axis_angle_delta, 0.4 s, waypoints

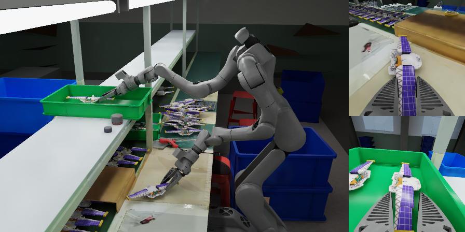R 832 -150 399, 89 2 -46, 4 -100 4, 70. L 389 202 34, 60 44 -67, 58 -81 -1, 47. Camera 104 1778 1013, 14 -93 -34, -99 -15 0

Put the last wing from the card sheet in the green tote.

right position: -5.2 1.3 6.6; rotation: 0.32 -0.93 0.18 7.6; gripper: 7.6
left position: -0.5 0.9 8.4; rotation: -0.19 -0.39 -0.90 12.7; gripper: 0.3
